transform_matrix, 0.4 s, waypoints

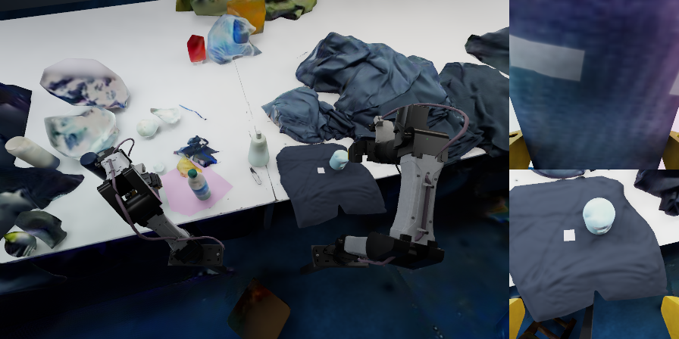R 274 -327 306, 46 2 -89, 0 -100 -2, 94. L 243 510 70, -3 -2 -100, 43 -90 1, 82. Camera -122 35 905, 49 2 -87, 1 -100 -2
right matrix: 0.887 -0.001 0.462 0.274 -0.009 -1.000 0.015 -0.327 0.462 -0.018 -0.887 0.306; gripper: 0.094
left matrix: 0.903 0.429 -0.031 0.243 0.429 -0.903 -0.021 0.510 -0.037 0.006 -0.999 0.070; gripper: 0.082

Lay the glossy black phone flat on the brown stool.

right matrix: 0.887 -0.001 0.462 0.274 -0.009 -1.000 0.015 -0.327 0.462 -0.017 -0.887 0.306
left matrix: 0.947 0.321 -0.021 0.362 0.321 -0.947 -0.004 0.424 -0.021 -0.003 -1.000 0.098; gripper: 0.040
